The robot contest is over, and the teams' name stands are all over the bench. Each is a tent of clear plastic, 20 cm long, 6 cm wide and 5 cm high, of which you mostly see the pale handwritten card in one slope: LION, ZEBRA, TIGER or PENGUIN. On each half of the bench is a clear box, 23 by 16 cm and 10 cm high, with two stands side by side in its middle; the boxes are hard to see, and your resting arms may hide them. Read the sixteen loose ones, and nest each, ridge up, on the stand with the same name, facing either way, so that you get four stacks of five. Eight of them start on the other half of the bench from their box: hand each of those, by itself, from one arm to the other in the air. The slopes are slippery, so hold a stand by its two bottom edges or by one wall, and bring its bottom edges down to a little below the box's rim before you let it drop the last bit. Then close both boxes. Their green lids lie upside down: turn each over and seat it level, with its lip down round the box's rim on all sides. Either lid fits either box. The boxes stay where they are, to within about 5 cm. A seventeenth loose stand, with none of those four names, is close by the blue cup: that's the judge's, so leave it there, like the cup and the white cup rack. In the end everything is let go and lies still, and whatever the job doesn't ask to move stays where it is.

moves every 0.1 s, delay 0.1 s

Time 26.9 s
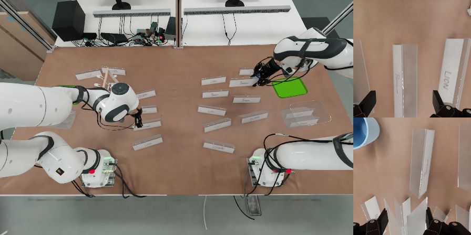C569 R620691383470595498508500400061e637566282 L438712325499600498481502598089e378565265

R550496479500495498490 L511493500503500498500
R550496478500494498490 L511493500
R548496477500494498490 L511494500
R548496477500495498490 L509494499
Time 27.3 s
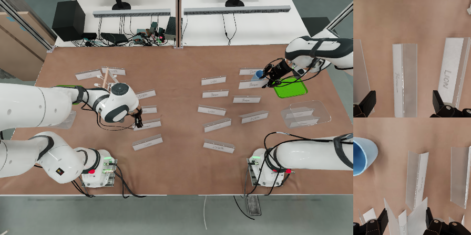C569 R635691381470595497510500401061e639566281 L439711325500600499481501598089e378565264

R548496476500495498490 L506496499
R547496476500495498490 L503498500
R547496475500495499490
R547496474500495499490
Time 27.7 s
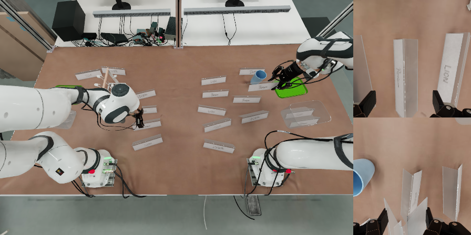C569 R649691377470595497512500401061e641566280 L441710324501600500481500598089e377565263

R546496474499496499490
R546496474499496498490
R546496474499496498490
R544496476499496499490
